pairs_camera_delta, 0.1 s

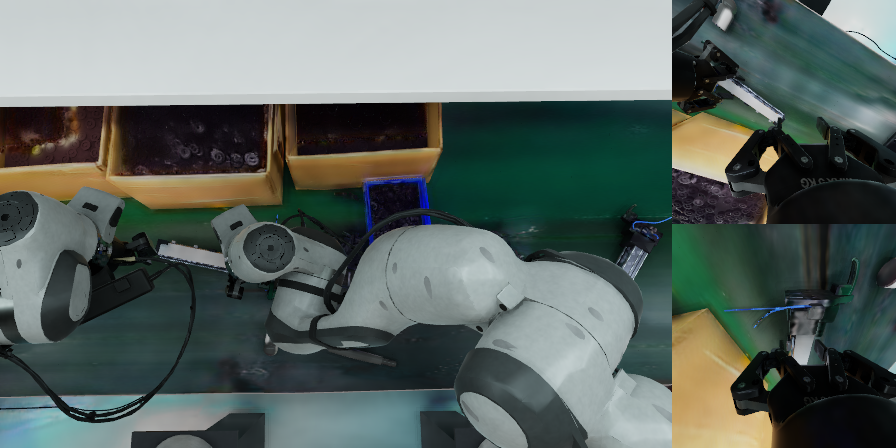R -198 80 1034, -31 14 94, -21 95 -21, 57. L -364 77 911, 1 25 97, -90 43 -10, 63. Camera 1059, 0 -22 -98

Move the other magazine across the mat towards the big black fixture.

R: position x=-1 y=+1 z=+1 rotation rx=+0.0 ry=-0.1 rz=+0.0 grip=+7 | L: position x=+0 y=+0 z=+0 rotation rx=-0.1 ry=+0.0 rz=+0.0 grip=-1
